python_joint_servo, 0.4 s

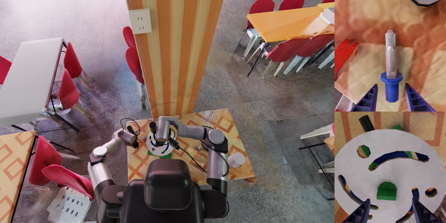R joints -94 -33 64 -96 -84 93 120, 353 16 309, 4 -2 -100, -81 59 -4, 54. L joints -59 48 -78 -61 81 55 88, 400 279 18, 3 -4 -100, -46 -89 2, 37. Camera 37 -32 1314, 48 2 -88, 0 -100 -2
right.servo_j([-1.635, -0.576, 1.109, -1.672, -1.467, 1.631, 2.094])
right.gripper.move(0.054)
left.servo_j([-1.025, 0.834, -1.369, -1.059, 1.417, 0.954, 1.530])
left.gripper.move(0.037)

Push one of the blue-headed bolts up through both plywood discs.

right.servo_j([-1.669, -0.624, 1.184, -1.762, -1.532, 1.601, 2.119])
right.gripper.move(0.055)
left.servo_j([-1.024, 0.837, -1.375, -1.075, 1.403, 0.946, 1.509])
left.gripper.move(0.000)
